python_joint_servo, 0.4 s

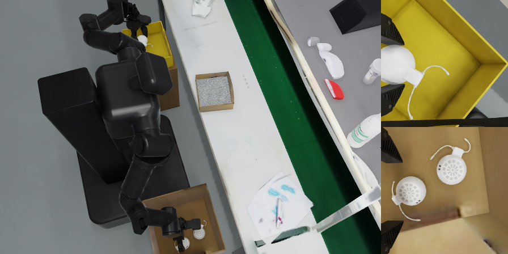R joints 39 -29 -4 -76 -35 31 -6, 20 -517 -306, 6 -21 -98, -19 -96 20, 93. L joints 48 43 45 -74 -12 -8 -69, 98 637 -86, 15 -15 -98, -73 -69 0, 66. Camera 14 -705 1721, 11 37 -92, 96 -28 0
right.servo_j([0.675, -0.501, -0.078, -1.326, -0.612, 0.536, -0.103])
right.gripper.move(0.093)
left.servo_j([0.838, 0.748, 0.790, -1.295, -0.208, -0.133, -1.207])
left.gripper.move(0.066)

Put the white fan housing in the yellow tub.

right.servo_j([0.643, -0.497, -0.064, -1.270, -0.595, 0.518, -0.094])
left.servo_j([0.816, 0.760, 0.775, -1.248, -0.206, -0.145, -1.199])
left.gripper.move(0.040)
